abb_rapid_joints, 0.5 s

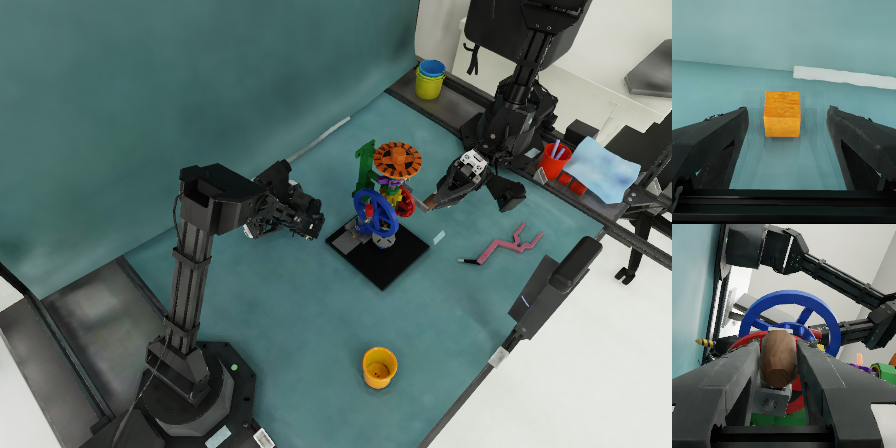R joints 18 6 66 18 -71 -111, -60 -84 146, -2 100 -3, -27 3 96, 20. L joints 13 29 29 85 67 -146, 267 133 45, 92 6 -38, 7 -100 0, 47. Camera -332 450 824, 43 -42 -80, -69 -72 0
T_ROB_R: MoveAbsJ [18.1,6.4,65.7,17.9,-70.9,-110.8], vmax, fine, tool0;
T_ROB_R: g_MoveTo 20.0;
T_ROB_L: MoveAbsJ [12.7,28.6,29.4,84.7,66.8,-145.6], vmax, fine, tool0;
T_ROB_L: g_MoveTo 47.3;

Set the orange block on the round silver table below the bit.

T_ROB_R: MoveAbsJ [10.9,20.1,65.9,9.5,-85.8,-105.2], vmax, fine, tool0;
T_ROB_R: g_MoveTo 6.6;
T_ROB_L: g_MoveTo 47.8;
